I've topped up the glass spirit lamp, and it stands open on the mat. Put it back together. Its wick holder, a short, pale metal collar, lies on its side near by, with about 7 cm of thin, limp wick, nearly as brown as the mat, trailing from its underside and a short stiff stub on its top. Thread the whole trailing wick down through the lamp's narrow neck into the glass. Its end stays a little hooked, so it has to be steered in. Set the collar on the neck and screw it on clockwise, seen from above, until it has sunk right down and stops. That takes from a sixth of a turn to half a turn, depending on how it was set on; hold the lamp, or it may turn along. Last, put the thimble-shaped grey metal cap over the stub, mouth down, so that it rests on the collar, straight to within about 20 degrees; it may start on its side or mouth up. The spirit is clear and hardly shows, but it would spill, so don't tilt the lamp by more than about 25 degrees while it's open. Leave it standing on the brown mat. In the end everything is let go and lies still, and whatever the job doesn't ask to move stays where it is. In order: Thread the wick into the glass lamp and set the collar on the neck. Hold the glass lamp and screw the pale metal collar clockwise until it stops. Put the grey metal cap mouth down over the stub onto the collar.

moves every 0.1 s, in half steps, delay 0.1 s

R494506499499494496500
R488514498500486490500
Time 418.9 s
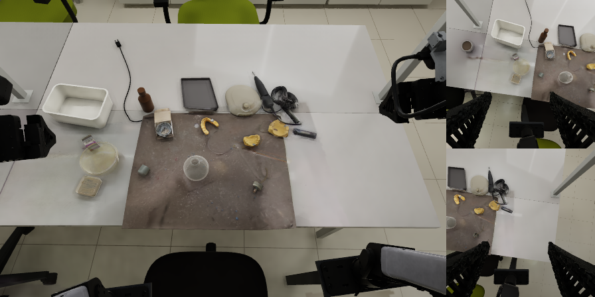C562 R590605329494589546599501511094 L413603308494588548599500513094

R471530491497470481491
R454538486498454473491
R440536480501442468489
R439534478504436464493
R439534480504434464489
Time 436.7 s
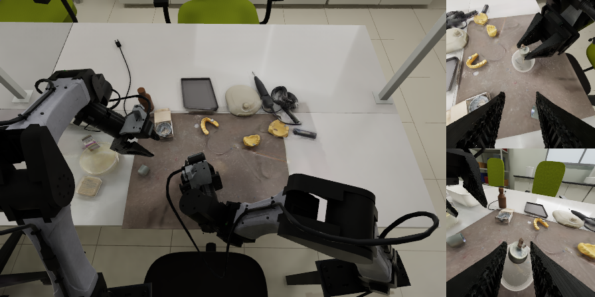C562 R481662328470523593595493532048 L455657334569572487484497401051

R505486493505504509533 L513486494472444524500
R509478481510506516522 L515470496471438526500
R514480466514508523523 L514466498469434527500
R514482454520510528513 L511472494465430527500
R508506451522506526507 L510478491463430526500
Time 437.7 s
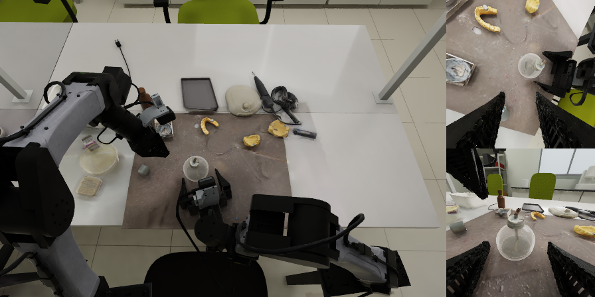C562 R485670321472508596596499528092 L462655331550586493554462425051

R493490493 L506472491467428529500
R493492493 L506464491469428527500
R491492492 L506462491469430527500
R491494492 L506468487467430529500
R491494492 L506474487465428529500
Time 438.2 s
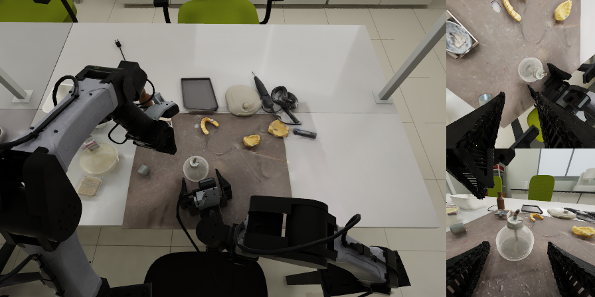C562 R485670320473506596596498527092 L465653330539592491584461461051

R492494497 L508484489465428527500
R494496499 L508498489465426525500
R496496501 L510504491469424525500
L511504494476422524500
L514504500482420521500
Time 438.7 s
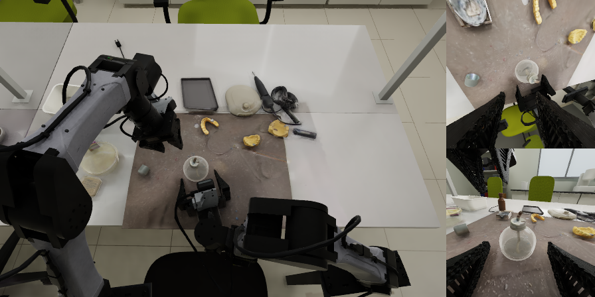C562 R484669319473505596596499527092 L469650329530595488595470505051

L514506502489420520500
L513508506495418519500
L513510504499416520500
L514506502501416518500
L513494504507416519500
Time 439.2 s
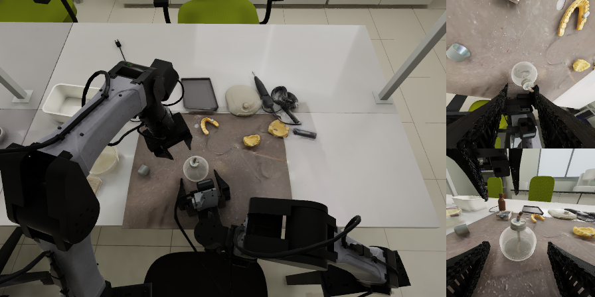C562 R484669319473505596596499527092 L474654328524596488585485550051

L511484506511416518500
L512482504511416518500
L510484504511414518500
L510488502509414518500
L508488499509416520500
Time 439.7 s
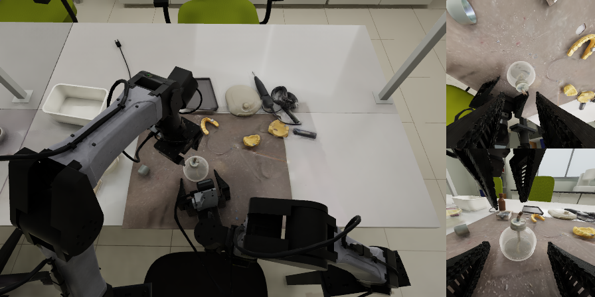C562 R484669319473505596596499527092 L479656326515599495555496583051

L506488501509422518500
L504488501510428516500
L501488504508444512500
L501488506509456508500
L496488510509470506500
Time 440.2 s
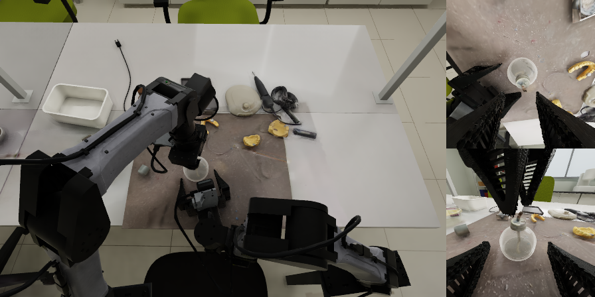C562 R484669319473505596596499527092 L483656324508600499520500598051

L494488511509482506500
L492488511509490506500
L494488511510494504500
L494488511510494504500
L494488509510496504500
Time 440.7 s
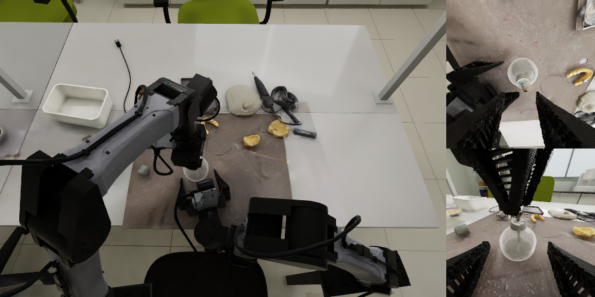C562 R484669319473505596596499527092 L483656325507600499511500599051

L496488510510498504500
L499488508508498501500
L499488506
L499488504
L500490502
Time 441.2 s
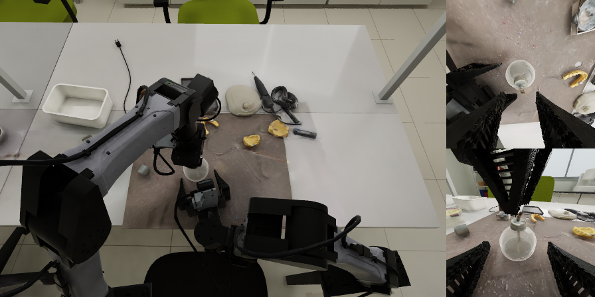C562 R484669319473505596596499527092 L482656326504600502509498600051

L500490500
L500494498
hold
hold
L498504498
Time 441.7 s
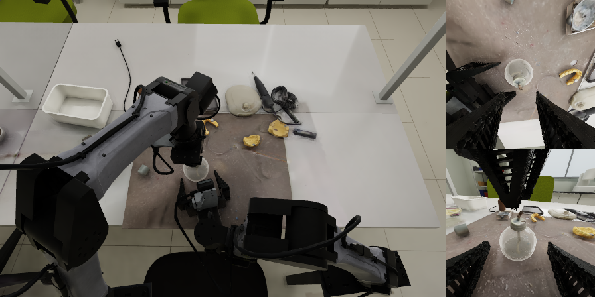C562 R484669319473505596596499527092 L482654326505600504509496599051

L498504498
L498504498
L498504498
L498504498
L498504498
L500504498
L500504498
R499502508 L498516498
R496502513 L498530500498498502500
R492504523 L498540500495498503500
R489508527498496500500 L502544502495498503500
R493512529498496498495 L501546504493498505500
R493514527499496496495 L500554502489498506500
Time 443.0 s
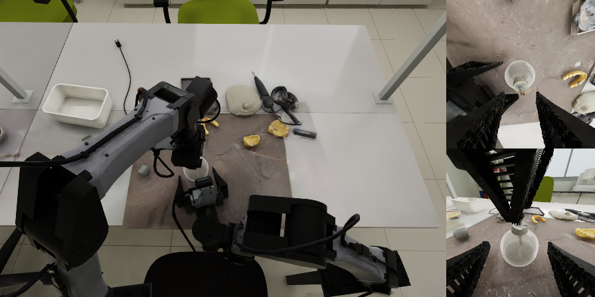C562 R483668322474505596596500526091 L482658326505600504509496600051

R491512517498496498500 L498552500488498508500
R490512511499494496500 L498550500488500508500
R493510507499494496495 L498538500491500507495
R495510507498496498495 L498532500493500505495
R497508506498496498491 L498528500493500505495
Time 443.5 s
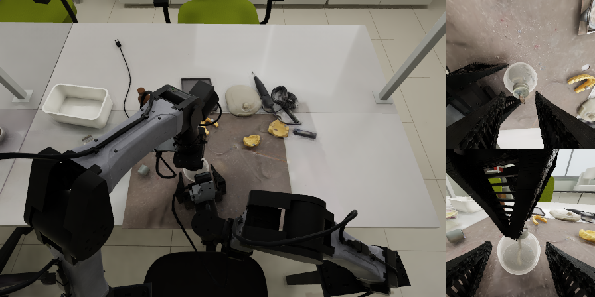C562 R482669324473505596596500527085 L482661326503600501509499600048

R497508506500496498491 L498528500493500505500
R499508506500496498491 L498528500493500505500
R499506506500496498491 L496528499493500505500
R499502504500498500491 L498524500493500505500
R498498502500498500491 L498512500
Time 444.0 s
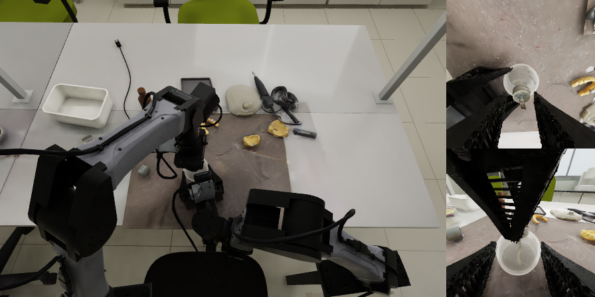C562 R482670325472506596596499528071 L482664325502600499509501600045

R498498500500498500491
R498498500500498500495 L500494502
R498498500500500500495 L500494502
R500500498500500500495 L500494502
R500498498500500500505 L502494502
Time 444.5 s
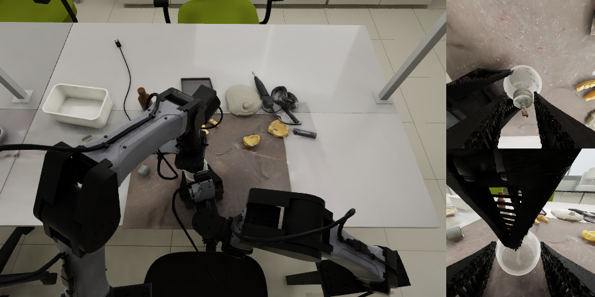C562 R482670325472506596596499528070 L482666325501600497509503600045

L502494502
L500498500
L496500497
L497502495
L497502493
